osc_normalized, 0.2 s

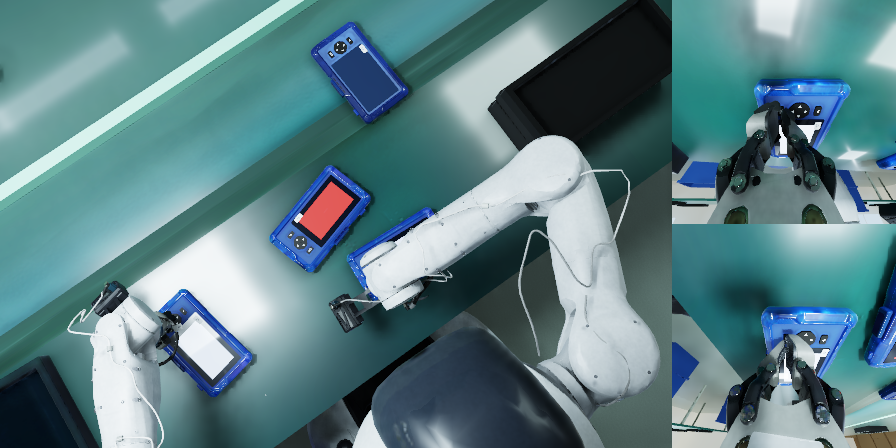R 267 -90 42, -1 0 -100, 100 -5 -1, 0. L 446 336 42, 0 0 -100, 20 -98 0, 0. Camera 262 29 1445, 11 -8 -99, -57 -82 0

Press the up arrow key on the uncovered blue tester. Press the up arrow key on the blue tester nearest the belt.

[0.080, -0.003, -0.012, 0.002, 0.003, -0.001, 1.00, 0.020, -0.084, -0.009, 0.003, -0.003, 0.006, 1.00]
